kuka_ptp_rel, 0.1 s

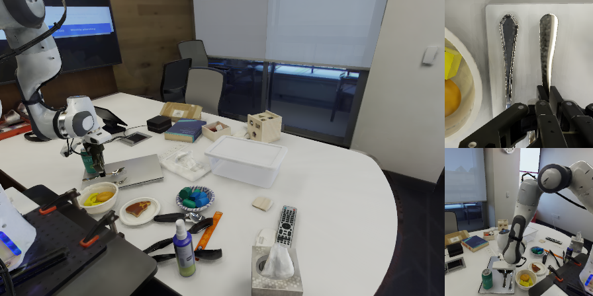R joints 39 47 -3 -125 4 171 70, 417 296 58, 0 -1 -100, 62 79 -1, 10. Camera -45 -646 659, 73 49 -48, 54 -84 -3

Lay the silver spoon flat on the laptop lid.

PTP_REL {A1 -0.05, A2 0.50, A3 0.03, A4 0.32, A5 0.01, A6 0.18, A7 -0.03}
GRIP(0.3)
